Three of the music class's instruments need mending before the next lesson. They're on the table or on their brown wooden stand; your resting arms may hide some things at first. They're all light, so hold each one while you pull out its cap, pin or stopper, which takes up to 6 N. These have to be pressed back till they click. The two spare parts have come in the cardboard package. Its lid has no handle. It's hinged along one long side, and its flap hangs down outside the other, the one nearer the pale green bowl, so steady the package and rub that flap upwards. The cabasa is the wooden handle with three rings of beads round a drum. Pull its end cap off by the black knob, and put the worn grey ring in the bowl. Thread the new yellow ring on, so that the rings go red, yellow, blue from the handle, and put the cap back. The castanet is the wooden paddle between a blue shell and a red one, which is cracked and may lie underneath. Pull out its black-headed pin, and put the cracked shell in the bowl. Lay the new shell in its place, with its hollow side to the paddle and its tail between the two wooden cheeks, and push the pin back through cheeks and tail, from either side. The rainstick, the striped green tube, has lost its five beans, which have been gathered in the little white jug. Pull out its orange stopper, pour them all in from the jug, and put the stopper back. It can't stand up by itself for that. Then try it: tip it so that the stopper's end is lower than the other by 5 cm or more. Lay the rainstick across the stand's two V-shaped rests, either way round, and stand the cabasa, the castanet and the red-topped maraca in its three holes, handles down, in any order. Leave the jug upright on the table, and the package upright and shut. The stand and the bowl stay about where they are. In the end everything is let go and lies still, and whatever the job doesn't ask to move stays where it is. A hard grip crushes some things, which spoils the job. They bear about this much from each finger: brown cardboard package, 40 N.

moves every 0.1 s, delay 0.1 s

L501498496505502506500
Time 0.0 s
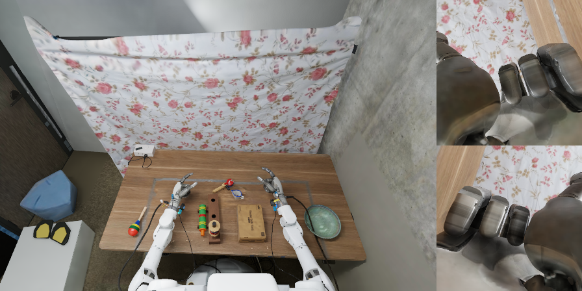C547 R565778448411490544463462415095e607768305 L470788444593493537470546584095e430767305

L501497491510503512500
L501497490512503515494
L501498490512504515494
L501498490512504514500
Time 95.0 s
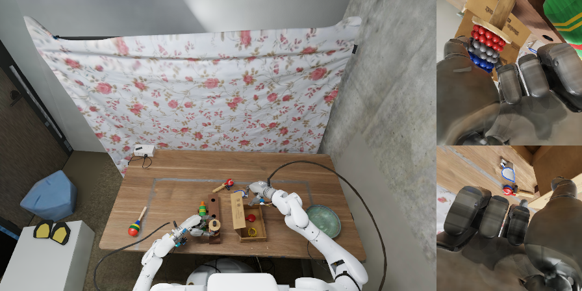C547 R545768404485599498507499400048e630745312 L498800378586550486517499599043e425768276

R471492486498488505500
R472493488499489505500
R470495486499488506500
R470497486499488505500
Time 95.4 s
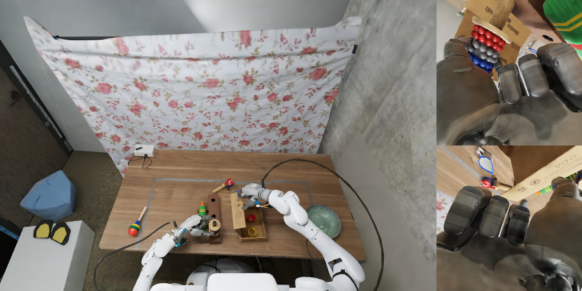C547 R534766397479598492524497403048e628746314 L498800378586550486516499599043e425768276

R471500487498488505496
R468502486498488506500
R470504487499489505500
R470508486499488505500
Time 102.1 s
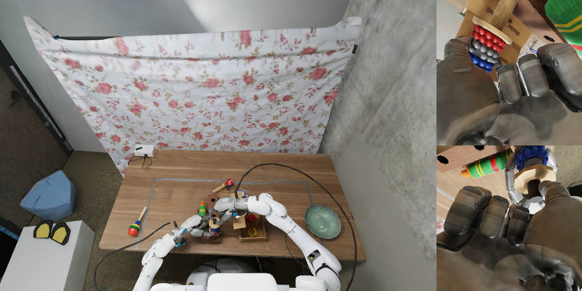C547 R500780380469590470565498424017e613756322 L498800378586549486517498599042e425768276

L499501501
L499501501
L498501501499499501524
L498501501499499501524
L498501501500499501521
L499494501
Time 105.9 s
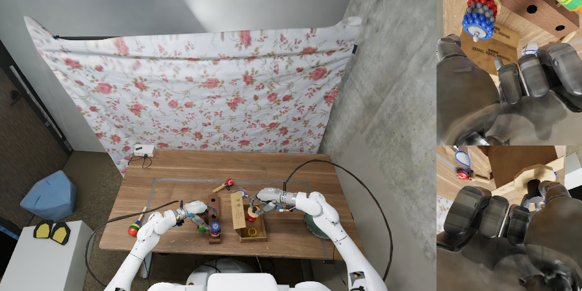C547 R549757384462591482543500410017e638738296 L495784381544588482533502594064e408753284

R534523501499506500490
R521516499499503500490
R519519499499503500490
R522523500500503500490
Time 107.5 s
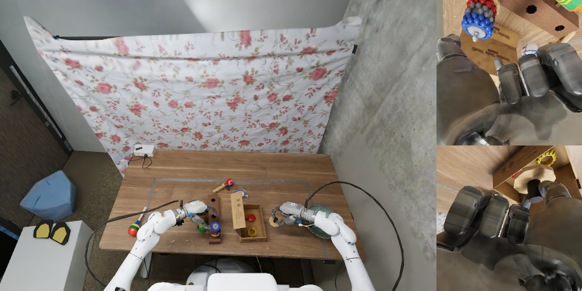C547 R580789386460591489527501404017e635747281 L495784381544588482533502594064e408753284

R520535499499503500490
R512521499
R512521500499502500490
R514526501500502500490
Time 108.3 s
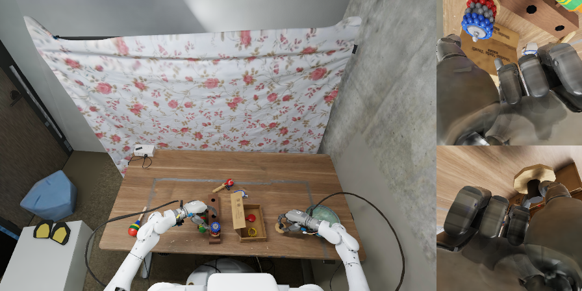C547 R592809386459591492521500402017e632752282 L495784381544588482533502594064e408753284

R512528499
R509521500499501501490
R507513501
R503511501
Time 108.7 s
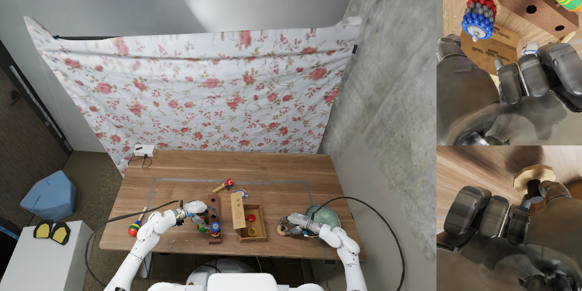C547 R596818386459591492519500402017e630754285 L495784381544588482533502594064e408753284

R500511500
R499511500
R500509500
R500508500500501500490
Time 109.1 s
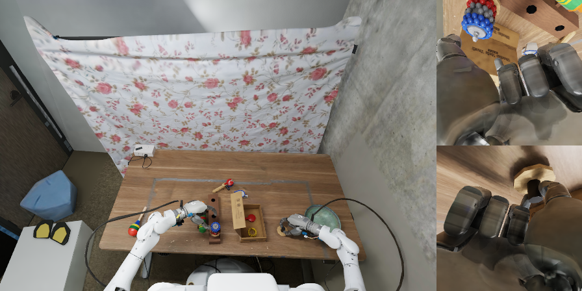C547 R597822387459591492519500402017e629755287 L495784381544588482533502594064e408753284

R500508499
R500507499
R500506498
R499505499
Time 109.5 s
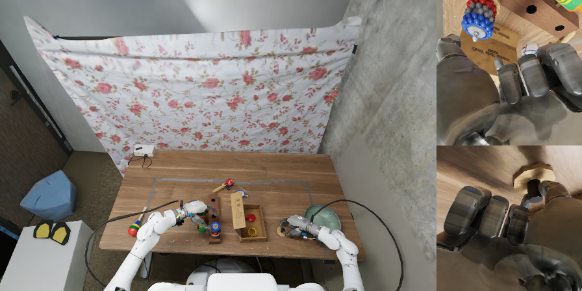C547 R597824387459591493518501402017e628756287 L495784381544588482533502594064e408753284

R499504499500499499524
R499504498499499499524
R500504497499500499517
R500502499
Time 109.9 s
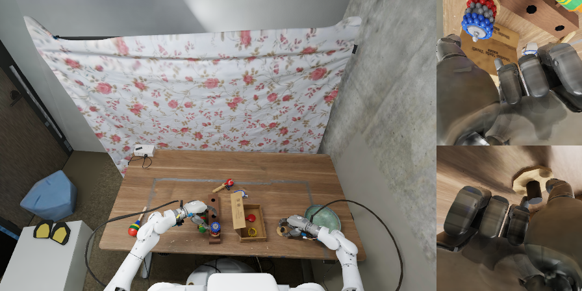C547 R597825387459591493518501402034e628756288 L495784381544588482533502594064e408753284

R500501498
R500501498
R500501498
hold
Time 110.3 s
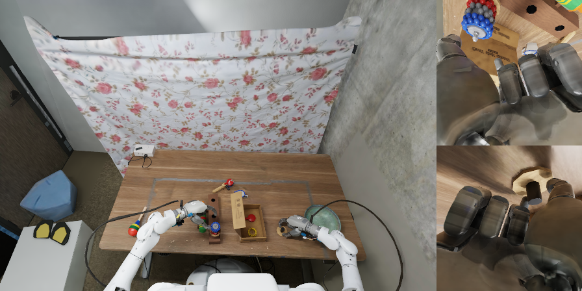C547 R597825387459591493518501402035e628756287 L495784381544588482533502594064e408753284

hold
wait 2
R503491501 L505509497502500502500
R505482501 L509516494503500504500
R505485501 L509513492501500503500
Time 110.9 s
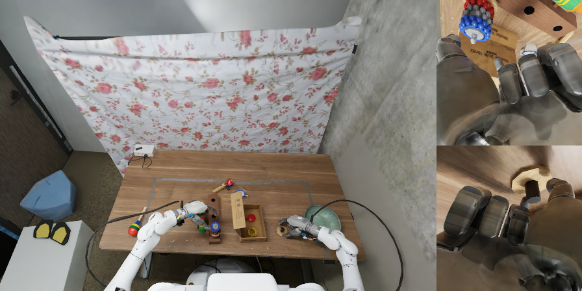C547 R597823387459591493518500402035e629755287 L495786381542590484533501594064e408754284

R505488500 L507510494
R504488499 L505509498
R505486501 L505510497
R503491500 L503508498
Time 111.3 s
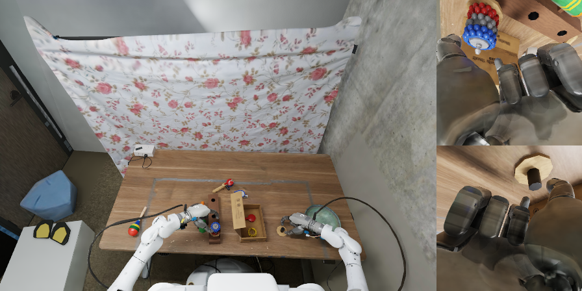C547 R599817387459591493518500402035e631753286 L498790379540590485533501594064e409755283

R502496500 L503507498
L503507499
L503508498
L502508499
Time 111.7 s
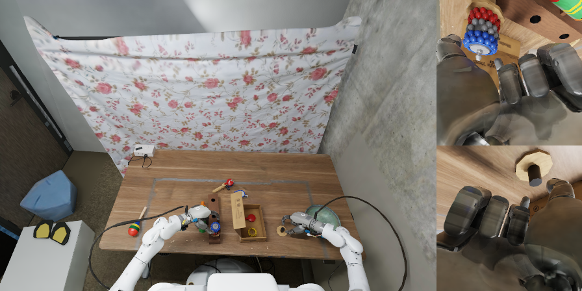C547 R600816387459591493518500402035e631752285 L499793379540590485533501594064e410755282

L502506499
L502504499
L502503499
L501502500500500500460
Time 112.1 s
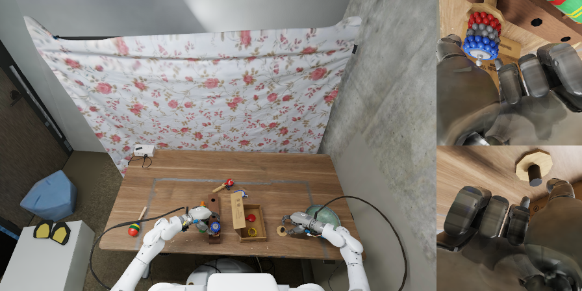C547 R600816387459591493518500402035e631752285 L499795378540590485533502594064e410756282

L501501500500500500460
L500501500501500500460
L500501500500500500460
L500501500500500500460
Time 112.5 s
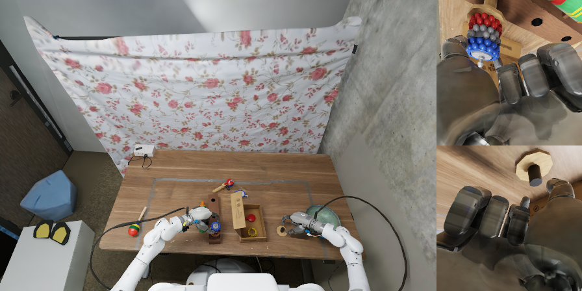C547 R600816387459591493518500402035e631752285 L500795378540591485533501594048e410756282

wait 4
L496500499501500497490
L493499498501500495490
L493495499500500496490
L495490500500500497490
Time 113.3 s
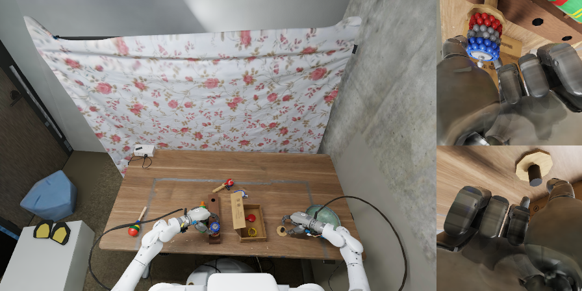C547 R600816387459591493518500402035e632752285 L498795378543589485534499594048e410756281

L498483501
L498481501
L500485501
L500493500
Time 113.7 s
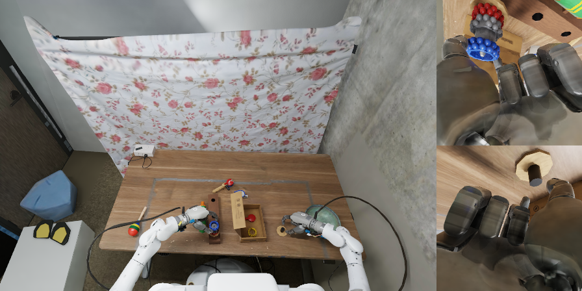C547 R600816387459591493518500402035e632752285 L497791378545588485533499594048e409755280

L500497500
L500497500
L500497500
L500497500
L501498500
hold
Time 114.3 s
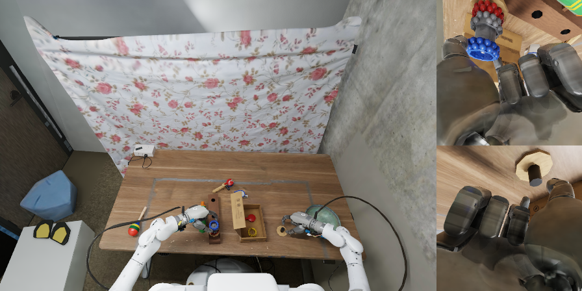C547 R600816387459591493518500402035e632752285 L497790378545588486534498594048e409755280

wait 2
R490489502500498500500 L499493500
R480478505500496499500 L498487500
R474472507500495499500 L497484501
R482481504500496499500 L497489501
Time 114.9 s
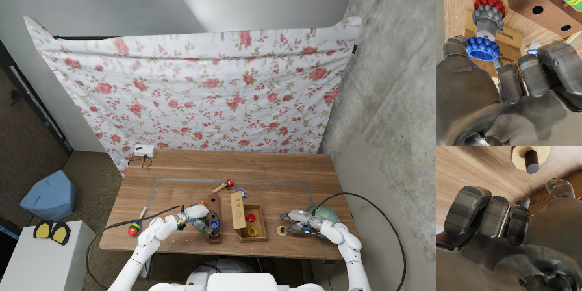C547 R595810389460591491521500402035e632751285 L497786378546588485534498594048e408754280

R482482503500496499506 L486494500
R478477505500496498506 L475497500
R473470507501495498500 L467499501
R481479505501496499500 L476500502
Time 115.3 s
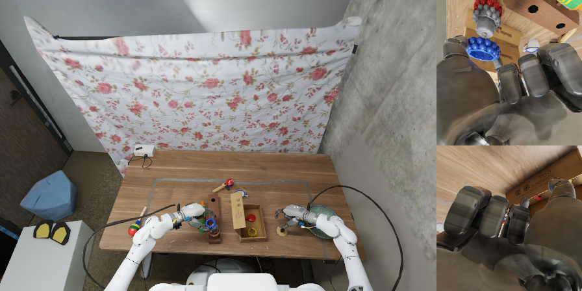C547 R588802390462592489525499403040e634749286 L491783377546588486534498594048e406752279

R481480505500496499500 L474499501
R478477505500495499500 L468498500
R472470507501494498500 L461498502
R481479505501496498500 L472500502
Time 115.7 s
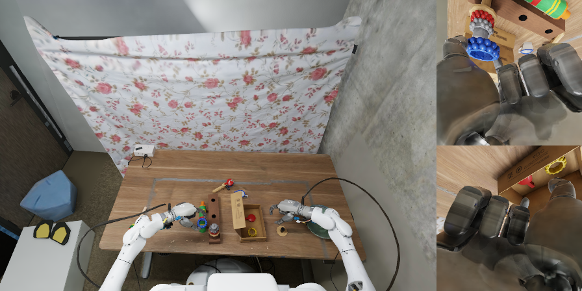C547 R579793392464592486531498405040e635747290 L481782377546588485534498594048e404749277

R480479504501496499507 L474496501
R477477504501496499507 L470493500
R472471505502495498500 L463491502
R480479504501496498500 L474494502
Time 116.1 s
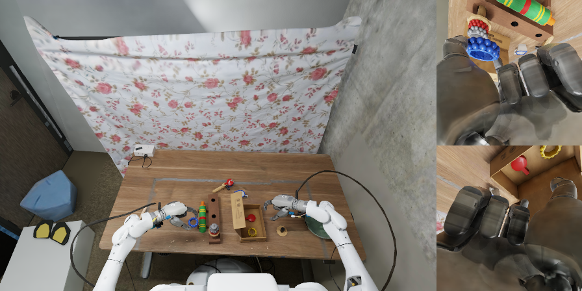C547 R571785393467593485536497407046e635745294 L470779377546588485534498594048e402746277

R479480504501495498500 L488498501
R475479504501495498500 L497501499
R469473504502494498500 L499502499
R478480503502496499500 L499501500
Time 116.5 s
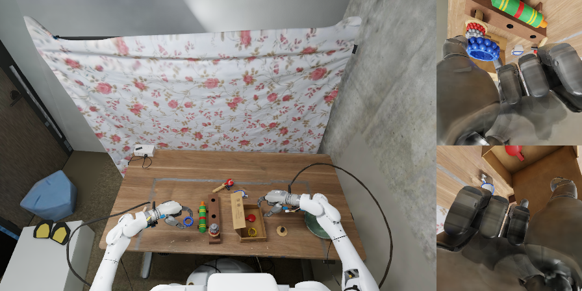C547 R562777394470594483541496409046e635744300 L465778378545588486534498594048e402744276

R476481502502495499507
R471482502502494498507
R464477502503493498500
R474483502502495499500
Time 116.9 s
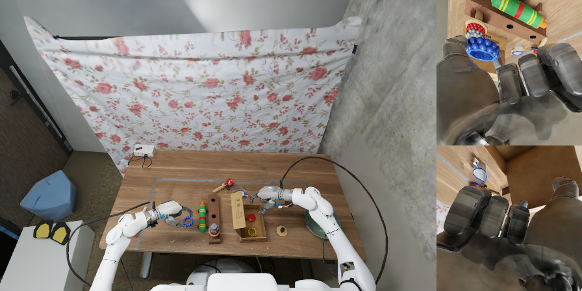C547 R553771395474595483547497412052e633743307 L465778378545588486534498594048e402744276

R472486500502495498500
R467489499503494497500
R460486497504492498500
R472489498502494499500
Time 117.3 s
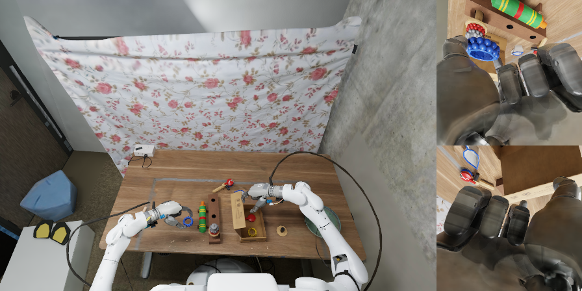C547 R542766394479596484553497415052e630744314 L465778378545588486534498594048e402744276

R472495497502494498510
R467501496503493497510e490497519
R459502492504492497506e488498521
R472501495503494498500
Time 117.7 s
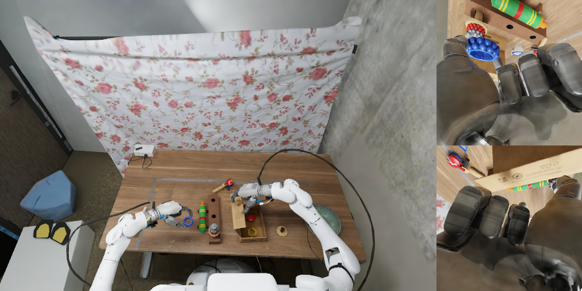C547 R530766393484598485560497420061e625744321 L465778378545588486534498594048e402744276

R473505492503494498500
R471512492504494497500
R464516487503492497500
R474510490502494499500
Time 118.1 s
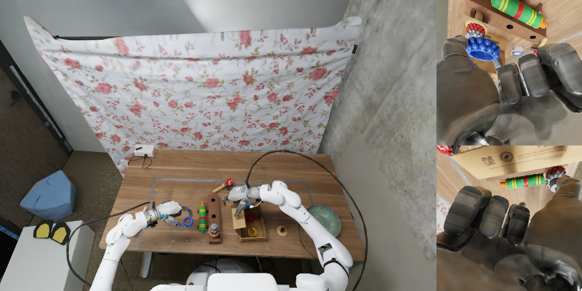C547 R520770390489599489566498425062e621745326 L465778378545588486534498594048e402744276

R477513489502495499500e493502506
R477519489503495498500e492503505
R474523485503493497500
R479515488503495498500
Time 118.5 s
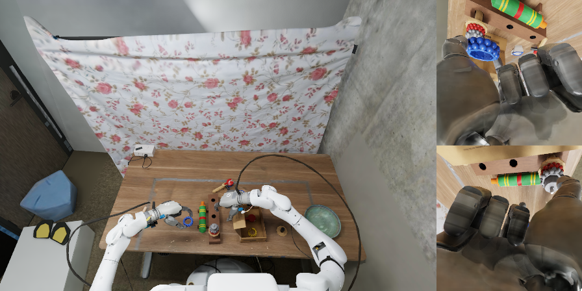C547 R511776387493599491571499429062e617747328 L465778378545588486534498594048e402744276

R483512490502496499500
R485512491502496499500
R486513490501496499500
R488511492
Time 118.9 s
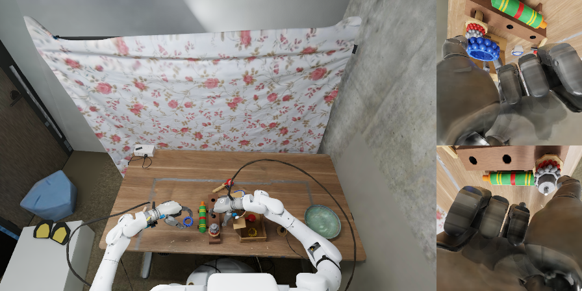C547 R505782383497600494575499433062e614750329 L465778378545588486534498594048e402744276

R490509494501498500500
R492507494
R493506495501498500500
R493505495
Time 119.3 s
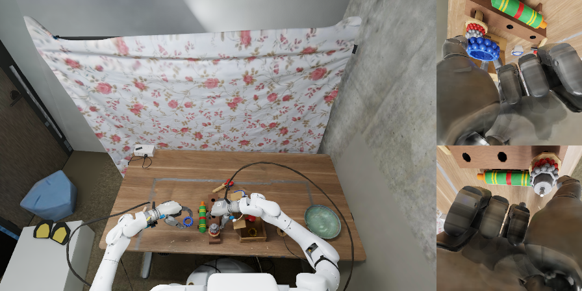C547 R503786381498600496576499435062e612751329 L465778378545588486534498594048e402744276

R493505495
R493505495501498500500
R494503496
R496501497
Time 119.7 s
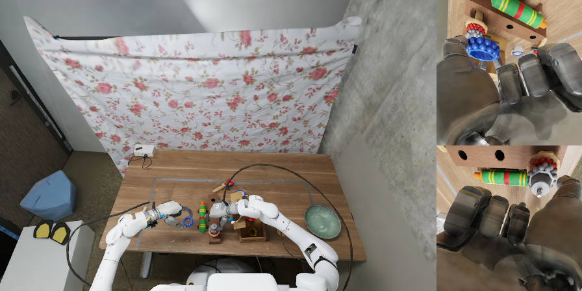C547 R501788380498600497577499436062e611752329 L465778378545588486534498594048e402744276

R497499499
R498499500
R498499500
R498499499
R498499499
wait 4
R500509501500500500508
R500517502500500500508
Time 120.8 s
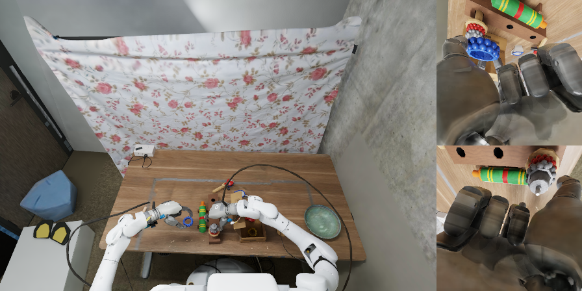C547 R500788380498600497578500437064e611752329 L465778378545588486534498594048e402744276

R501517500
R501514499
R500512500
R501513499
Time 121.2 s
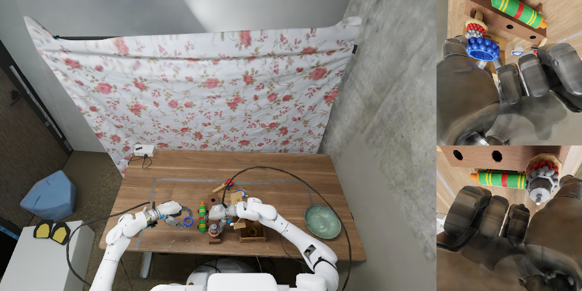C547 R500793380498600498578500437069e611753328 L465778378545588486534498594048e402744276

R501509499
R501507499
R501508500
R501509499
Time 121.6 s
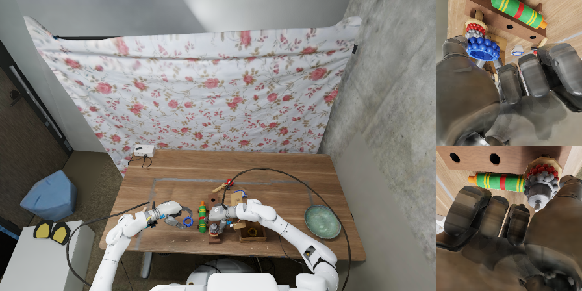C547 R500796380498600497578500437069e611754327 L465778378545588486534498594048e402744276

R501509499
R501507500
R501506500
R500504500499500500460
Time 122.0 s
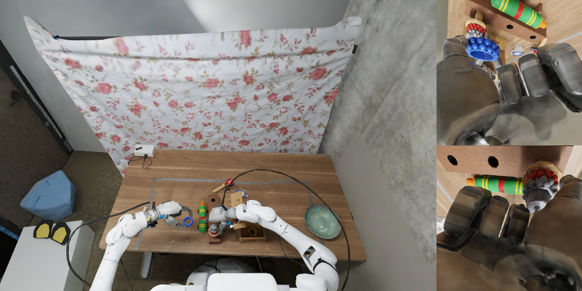C547 R500799380498600497578500437069e610754326 L465778378545588486534498594048e402744276

R500502499499500500460
R501501500500501500460
R501501500500501500460
R501501500500500500460
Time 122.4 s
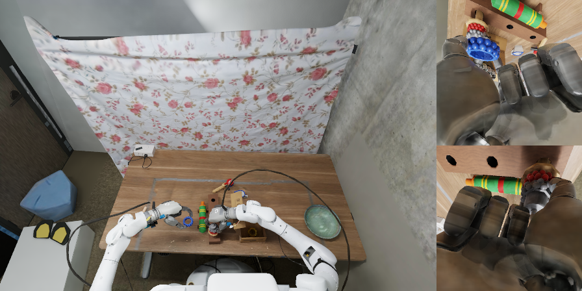C547 R500799380498600497577500437044e610755326 L465778378545588486534498594048e402744276

R502501501500500499460
R502501501
R502501501
R501501500
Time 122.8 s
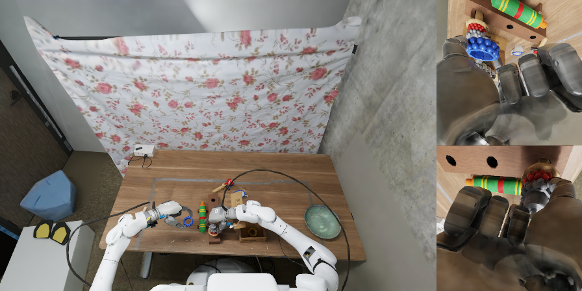C547 R500799380498600497577500437044e610755326 L465778378545588486534498594048e402744276

hold
R502499498501500501490
R502497497502500502490
R501492497
R499487498
R498483500
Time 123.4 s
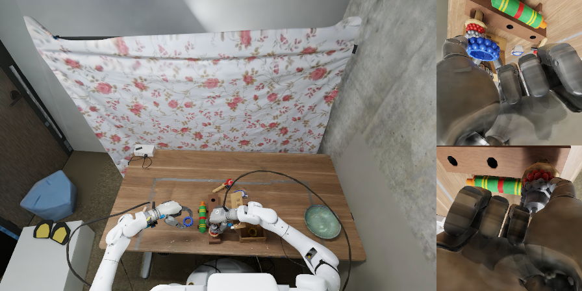C547 R501798379497600498577501437044e612755325 L465778378545588486534498594048e402744276

R498482501
R498487502
R498493501
R499497500
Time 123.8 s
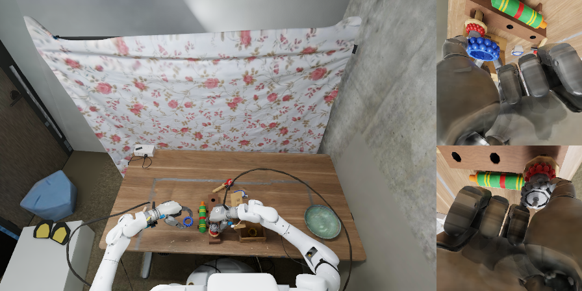C547 R501794379497600498577501437044e612754326 L465778378545588486534498594048e402744276

R499497500
R499497501
R498497500
R498498500
R499498500
R499498500
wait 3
R499489500
R499479500
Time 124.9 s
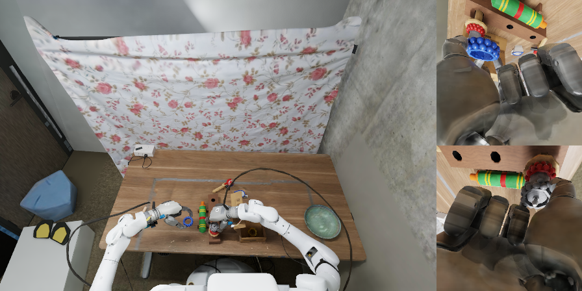C547 R501793379496600498577502437044e612753326 L465778378545588486534498594048e402744276

R500472502
R502472502
R511466503501506499490
R519460504501511498490
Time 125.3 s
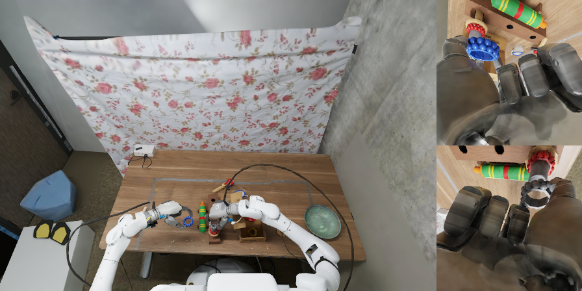C547 R501782379496600498577502436044e613751328 L465778378545588486534498594048e402744276

R528466505501510498490
R532476505501508499490
R536482506501508498490
R523491503500505498490e520483494
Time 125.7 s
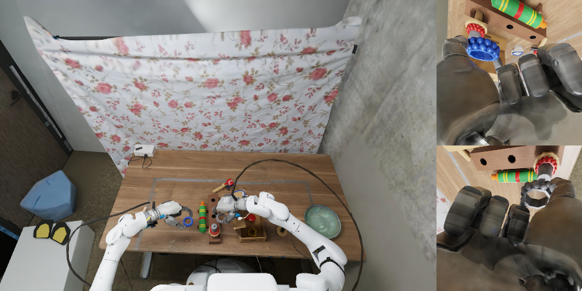C547 R511770381498600499568501427044e619747327 L465778378545588486534498594048e402744276

R524494503500504499490e523480492
R532494504500505499490
R540492507501506498490
R526496504501504498490
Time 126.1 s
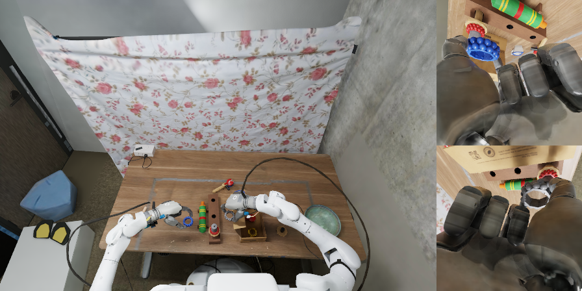C547 R522766382498600499563501422044e627741323 L465778378545588486534498594048e402744276

R526498504500504499490
R532498503500504499490
R541499506500506498490
R527501504500504499490
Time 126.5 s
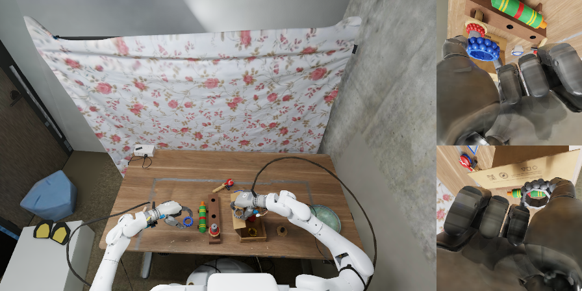C547 R533764384499600500559501419044e634735316 L465778378545588486534498594048e402744276

R527502504500504499490
R533502503499504499490
R542502506499505498490
R528503504500504498490
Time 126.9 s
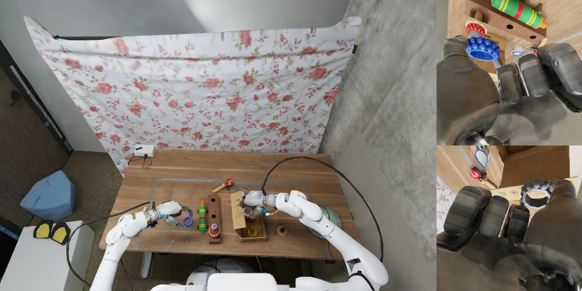C547 R544763385499600500555501417044e639729308 L465778378545588486534498594048e402744276

R528505503500504498490e503502484
R533505502499504499490e502509481
R540505505499505500490
R526505503499504500490
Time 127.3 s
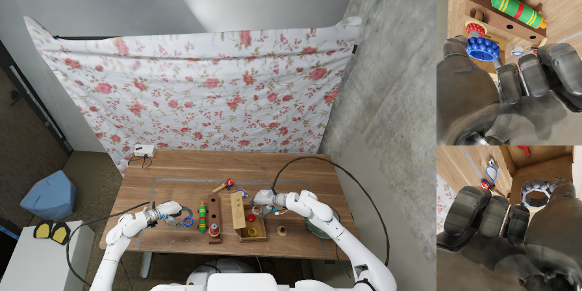C547 R556763387501600501551501414044e641728302 L465778378545588486534498594048e402744276

R526506502499503499490e498512489
R532506502499503499490e497517487
R539506505499505500490
R526505503499504500490
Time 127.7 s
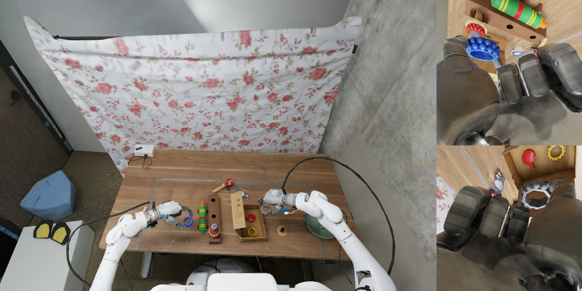C547 R567764388502600501548500412044e641731296 L465778378545588486534498594048e402744276

R526507502499504499490
R532507502500503499490
R539509504499505499490
R526507503499504500490
